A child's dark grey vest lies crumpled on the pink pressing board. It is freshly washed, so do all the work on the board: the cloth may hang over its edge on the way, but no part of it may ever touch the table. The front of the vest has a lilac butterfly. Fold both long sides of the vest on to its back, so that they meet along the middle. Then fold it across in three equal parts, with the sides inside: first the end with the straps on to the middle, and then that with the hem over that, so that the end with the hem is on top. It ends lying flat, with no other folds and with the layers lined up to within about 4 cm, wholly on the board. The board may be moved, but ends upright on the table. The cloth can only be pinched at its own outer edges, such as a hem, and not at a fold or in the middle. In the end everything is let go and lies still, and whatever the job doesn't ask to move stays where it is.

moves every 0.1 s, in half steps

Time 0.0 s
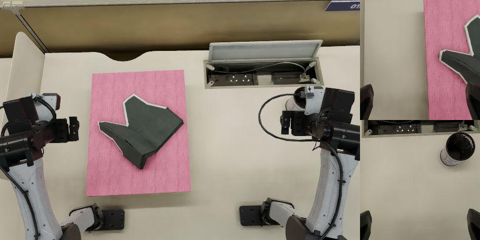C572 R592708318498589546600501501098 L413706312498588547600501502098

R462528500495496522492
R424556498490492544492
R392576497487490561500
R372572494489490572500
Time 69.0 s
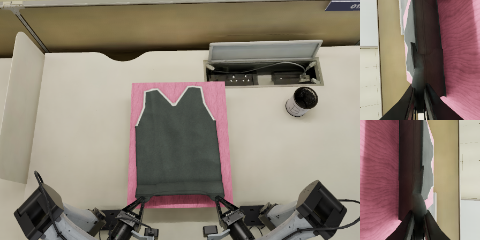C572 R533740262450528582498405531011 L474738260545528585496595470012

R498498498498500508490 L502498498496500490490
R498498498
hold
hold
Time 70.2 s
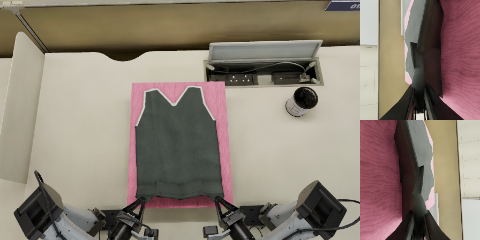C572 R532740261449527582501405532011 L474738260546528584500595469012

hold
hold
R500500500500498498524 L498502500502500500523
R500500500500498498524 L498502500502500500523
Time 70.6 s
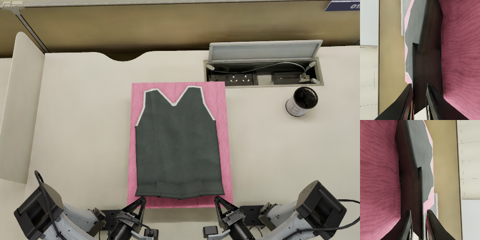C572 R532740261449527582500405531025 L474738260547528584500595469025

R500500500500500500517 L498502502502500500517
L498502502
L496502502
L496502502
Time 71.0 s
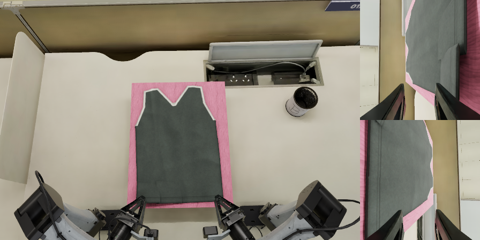C572 R532740261449527582499405531034 L474738260547527584500595469033

R503496480484500501500 L499498482478500501500
R504490462468500500500 L500490464458500500500
R505484446454502502500 L501484446438498501500
R507486442448506500500 L501482438430498503500
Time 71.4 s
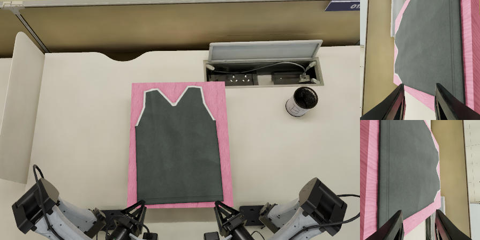C572 R532737255446536576500410543034 L475736255548541577503587452033

R514490467432526501507 L492484462422476500507
R518492491416546502507 L483486483412456498507
R524492511408558506500 L477490511410436492500
R523498513406560506500 L477494523412428488500
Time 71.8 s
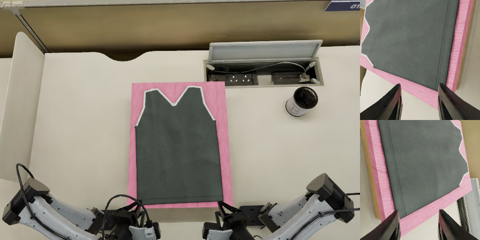C572 R533733255460562567519434573040 L472733256532568566524561425040

R521510531418562506500 L478506549427420483500
R516516545430564507500 L485514567439416477500
R513526573447566510500 L486524593455410474500
R506530592459570512500 L489526610467408474500
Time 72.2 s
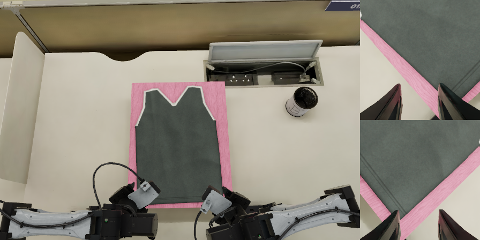C572 R535735268478580556558464573040 L468736272509582556571534439040

R507534608469570511500 L486532619475406477500
R509542615474570509500 L488538624477406479500
R507548616476570507500 L490534628479404475500
R504550618476572507500 L498526632481400471500
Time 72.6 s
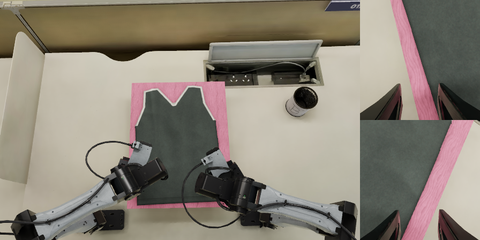C572 R537741289498585553587475542040 L463744293484588545596525485040

R498546620475574511500 L508508588489432473500
R490534624479578519500 L516496545497464478500
R488518580485554519500 L519486513501488482500
R486508535491528516500 L519482513503494484500
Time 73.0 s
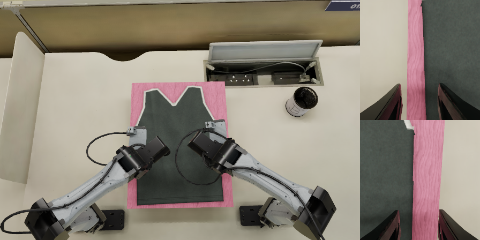C572 R538747307514589544598480510040 L462747300479590538598521505040

R486498507495510514500 L515484513503496488500
R486496503498504510500 L515482513503498488500
R486496503498502508500 L512486511502498490500
R488496503498502508500 L508494504
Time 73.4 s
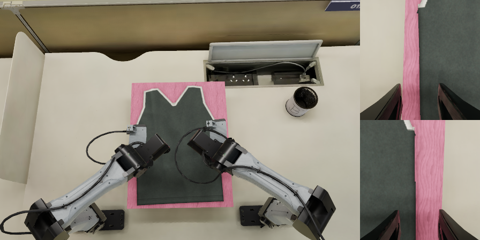C572 R537746307512589543598483508040 L464745301483591539598516507040

R490498504498502506500 L504496502
R496502502
hold
hold
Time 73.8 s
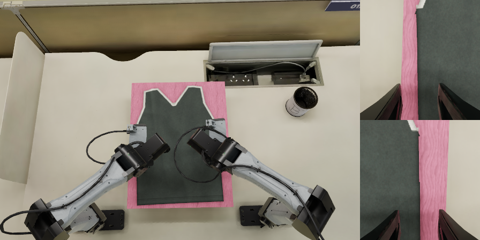C572 R536747307510590542599485507040 L464745301484591539599515507040

hold
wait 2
R500512494 L498512496
R501524488 L498524490
R505536480 L493536482498502504500
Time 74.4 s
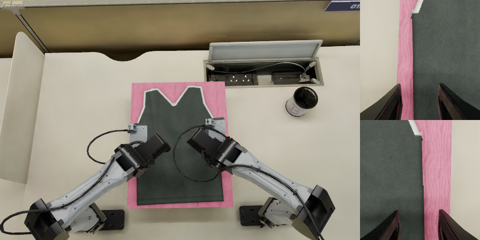C572 R535747308509590543599488506040 L466746302486590540599512507040

R513548473496502494500 L487548471496504506500
R511542474496500494500 L487544475496502506500
R511534480 L489536477496502506500
R511524484 L491526482498502506500
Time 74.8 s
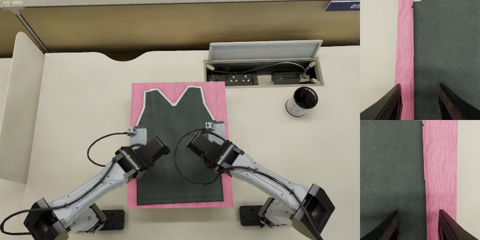C572 R535752306509590542599487505040 L465750301485591540599513508040

R511518484 L491522482498504506500
R509514486 L491518482498504506500
R509514486 L491516484498504506500
R509514486 L491516484498504506500
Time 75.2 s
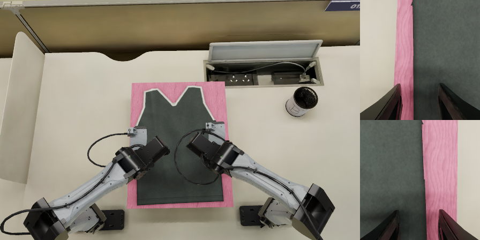C572 R536752306510590542599487504040 L465751301485591540599513508040

R509514486 L491516484498504506500
R508510490 L493510488
R508510490 L494504494
R508510490 L496504496
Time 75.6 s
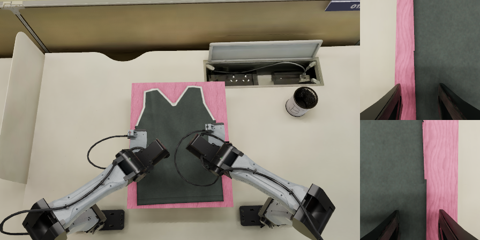C572 R536753306510589544599487505040 L464752299484591540599514506040

R508508490 L496504498
R506508492 L498504498
R504508492 L498504498
R504508492 L498504498
R504508492 L498504498
R504508492
R504508494
R504508494
R504508494
R504502494496500498480 L498500500498500500480
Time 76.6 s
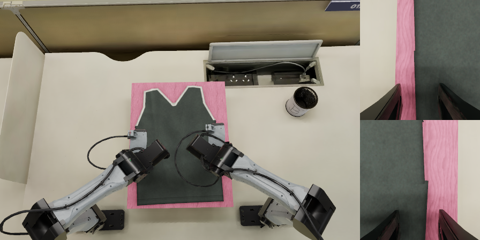C572 R535753305510589544599487505036 L464752299484590540599515506035

R504498494496500498480 L498496500498500500480
R506498496496500498470 L498496500498500500470
R500498498498500500479 L500496500498500500479
R496496500498500504489 L502496502498500498490
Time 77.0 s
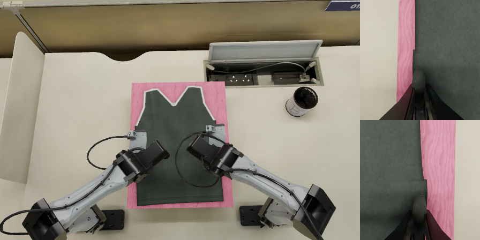C572 R537753305512590543599485505012 L463752299483590539599516506011

R496496502498500504489 L504496502500500498490
R496496502498500504489 L504494502500500498490
R496496502497500528490 L516464503500500492490
R496496500496500550490 L530432505501500486490
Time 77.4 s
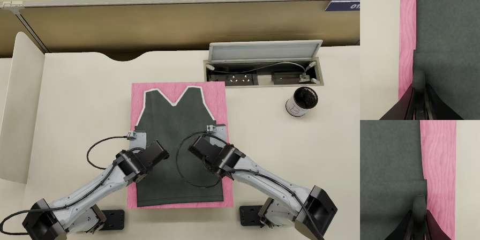C572 R537753305506590543600492504012 L463751298483591537598516505011

R498496498493498566490 L551406512505500480490
R496494496491496570490 L563398515507498478490
R492494494491492574490 L572410511505498484490
R488494489491490574490 L578422512502498490490
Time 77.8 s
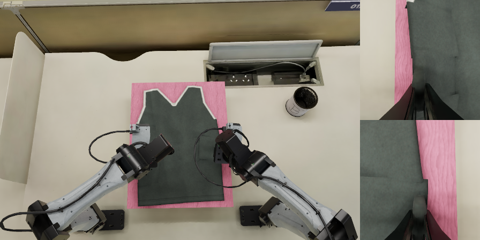C572 R539753306472586543595530501012 L470736299488592538599511505011

R485494485490488576490 L588438512504498496490
R483494483490486576490 L596450512504496502490
R483496481491486554490 L595478514506496510490
R483496479491486530490 L593498518507494514490
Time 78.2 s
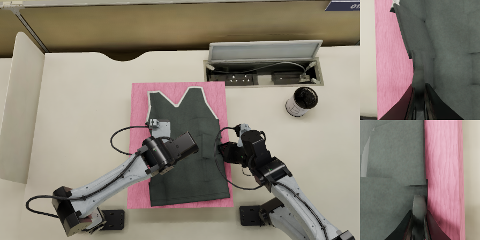C572 R538753306444572541579561501012 L485730299484592536599516503011

R485498485493490514490 L585524518507494520490
R494498496498494506490 L581538518509494520490
L553528515509496512540
R502500504 L529508513512496505539
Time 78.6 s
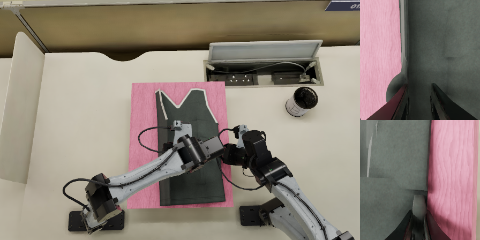C572 R536753304439570537576564503012 L495738300472590535596528504037

R502500504 L513488513510496496526
R502500504 L512484511510498496500
R502500504 L510488508508498496500
L510490508508498498500
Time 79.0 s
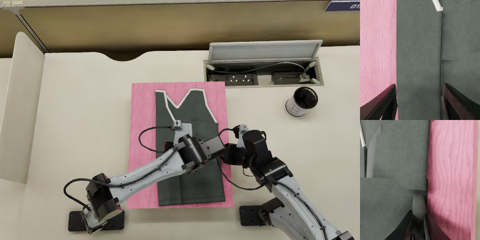C572 R536753304439570537576564503012 L496736301473589537596527506050

L502472506508500462500
L492456504509500428500
L464460490505502404500
L445472485501504398500
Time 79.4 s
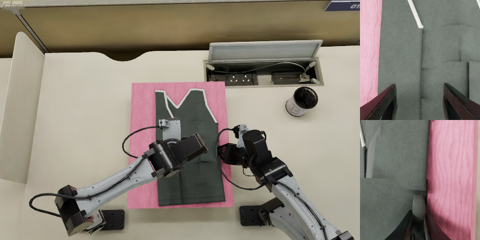C572 R536753304439570537576564503012 L496731304511588547598483509050

L443528477497508404460
L451576468492514410460
L462604462489518425479
L472606461489520435500
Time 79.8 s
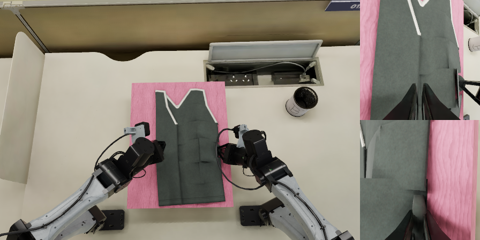C572 R536753304439570537576564503012 L487740305552567553576436507007

R494480502503502478490 L488594461490520453500
R488460501504502458490 L496586464487518469500
R480436507509502442490 L503554468489516481500
R475418521517506441490 L501528476492512490500
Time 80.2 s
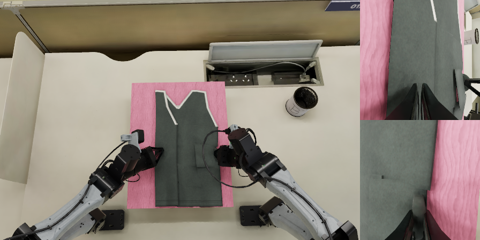C572 R534750300457585530590544504012 L486751302564559549565425505006

R463404528523506445490 L501516484494508494500
R457404528524508449490 L499512488496506496500
R445410525524510457490 L496512490496506498500
R437414525524510463490 L496512490496504498500
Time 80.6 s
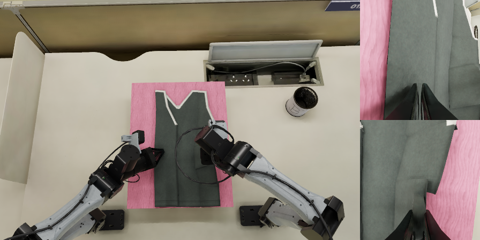C572 R527738301486593532599512509012 L486752301566559547564424505006

R429428521522510465490 L496508492
R423440518522510467490 L498504494
R419468514519508469490
R417488512519508473490
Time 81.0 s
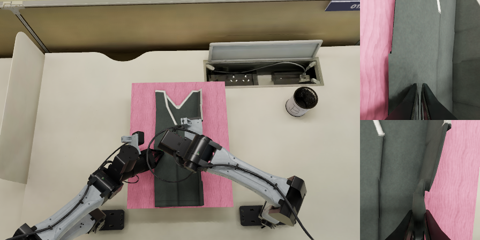C572 R514734302508593536599488510012 L486753300567559545564423505006

R423512510517508479490
R428528509517506485490
R454514506514506493540
R476494505512504499540
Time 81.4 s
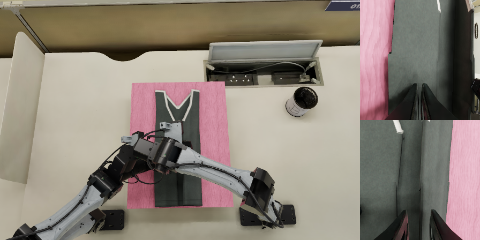C572 R505740302520590539597475508037 L486753300567559545564423505006

R490478506512504505526
R490476504510502506500
R490480502508502506500
R490480502508502506500
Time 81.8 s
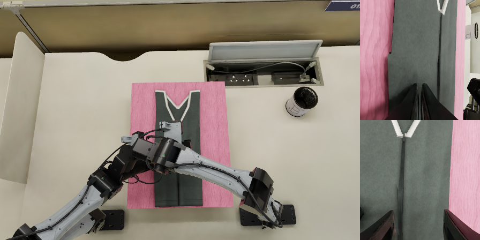C572 R504739303519589541597476506050 L486753300567559545564423505006

R492484500506502504500
R496490500
R498494500
hold
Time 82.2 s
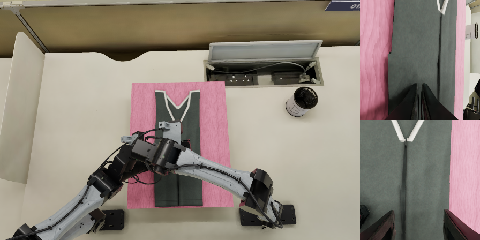C572 R503738303519589543597477505050 L486753300567559545564423505006

hold
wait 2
R523472513499504524500 L500478500
R547444524498508550500 L500454500
R574438542497496562500 L502432502
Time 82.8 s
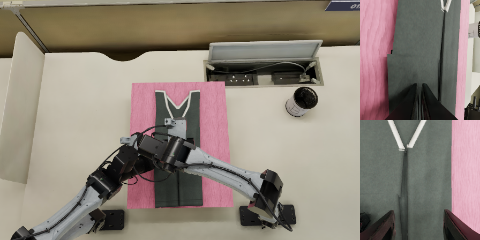C572 R506734306506590544600493501050 L484752298566562543566425507006

R589442556499482562500 L510410510506500494500
R576478554504448538500 L508414540530526503500
R554516547507422516500 L503430562547550514500
R528534539516396497500 L501452572561574529500
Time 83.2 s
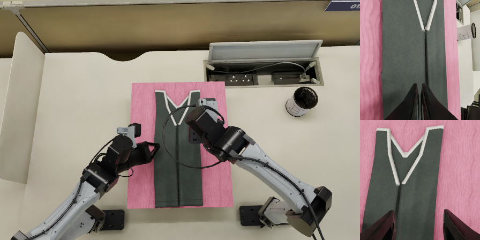C572 R518727320475583550597519516050 L482744306566561544570429494006

R514534535525380489500 L505460564566590535500
R505526530533370488500 L509454562573598533500
R503518528539366490500 L511450565577600532500
R499514528540364492500 L511450567579602532500
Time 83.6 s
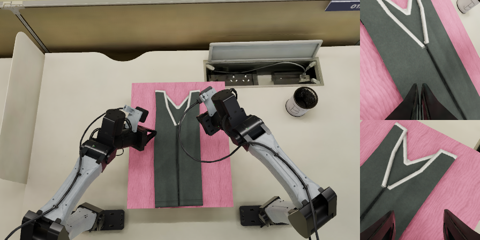C572 R523731331455578543576507565050 L479742318569565532570451448006

R493520530542364494500 L509452570581602532500
R486526541540370498500 L507452574583602530500
R482512549544374504500 L504454576585600530500
R475508567540396508490 L504462582581596526500
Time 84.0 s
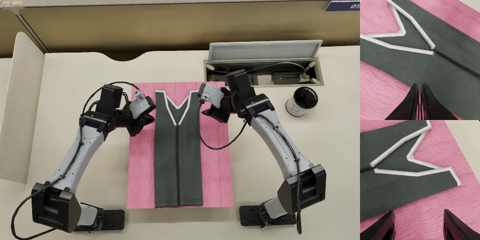C572 R525737341441577523529493595048 L478738330568571519542484411006

R470514583535416512490 L506470590577590524500
R465528602525442513495 L511490605563572519534
R467542615515464513500 L515506615551558512534
R476528575509478512500 L520526625534538506516
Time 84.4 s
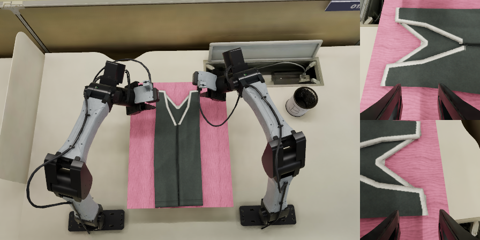C572 R520744359435575515504483599041 L479738347566573515509513401039

R487510529503486512500 L524540635522522503500
R494486502503490512500 L520526591512512499500
R494478500503492512500 L512508545506508498500
R496486498502492510500 L507486514504504496500
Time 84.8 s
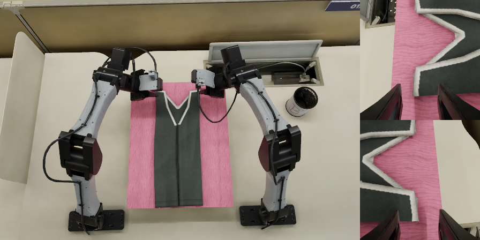C572 R519746361434574514501482598041 L481745360565574514501518402039

R496486498502492510500 L507478514506502494500
R498490500502494508500 L508486510
R500496498500496506500 L508486510
L508488508
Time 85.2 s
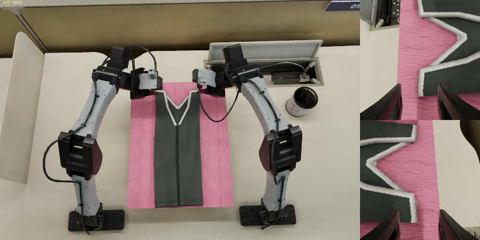C572 R519744361431571513499481598041 L481743361566573516501520402039

L506494504
L504502502
L502504502
hold
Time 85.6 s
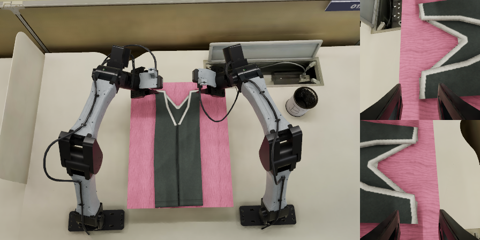C572 R519744361431571513498481598041 L482743361567572515501520402039

hold
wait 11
R498518500496504500500 L502514502498502502500
R496534500494506500500 L506530504496502502500
R496548498492506500500 L508544506494504502500
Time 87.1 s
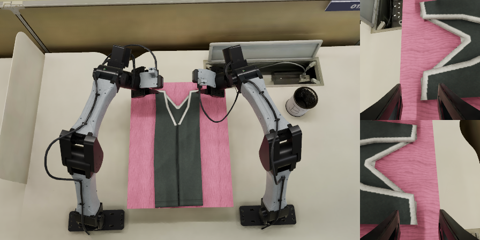C572 R519746362431571513500481598041 L482745362567573515501519402039

R494554496490508500500 L508552504492504502500
R494546496492506500500 L508542500496504500500
R494538494492504498500 L508528498
R496522496 L506516492
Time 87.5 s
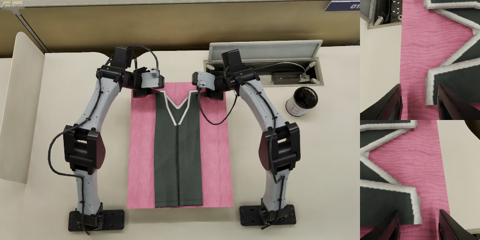C572 R519752361431571513502484599041 L483750364567572515501519402039

R496514498 L503518484494504500500
R496512498 L503520482494504502500
R496510498 L503520482494504502500
R496510498 L503520484494504502500
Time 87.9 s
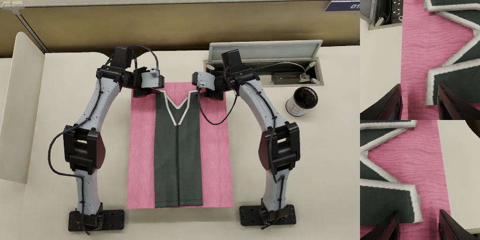C572 R519752362431572513502485599041 L483750365568572515501519402039

R494510498 L503518484494504502500
R496510498 L503518484494504502500
R496508496 L503516486494504502500
R496506496 L500512490
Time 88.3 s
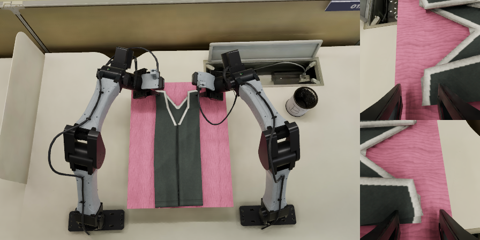C572 R519753362431572513503485599041 L483751363568573512500517401039

R496504498 L500508496
R496504498 L500508498
R498502498 L500508498
L498504500
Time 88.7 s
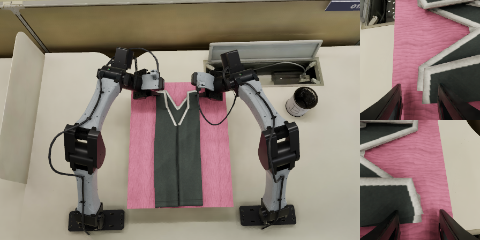C572 R519753361431572513503485599041 L483751363568573511499517401039

hold
hold
hold
R500502498500500500460 L500502502500498500461
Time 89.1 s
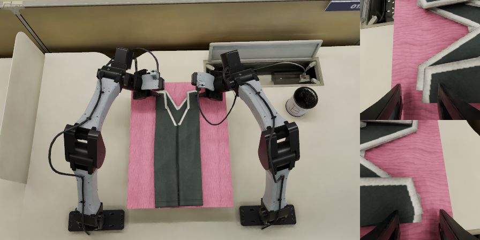C572 R519753361432572513503485599029 L483752363568573511499516401027

R500502498500500500460 L500502502500498500461
R500498500502500502485 L500500502500498500486
R500494502 L498498502502498500489
R500496500 L500498502502498500489
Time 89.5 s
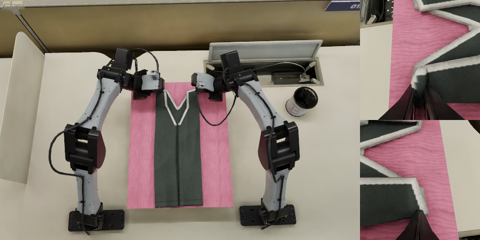C572 R519754361432572513503485599000 L483752363568573511499516401012

R500496500 L500498502502500500489
R500496500 L498498498
R502496498
R502496498
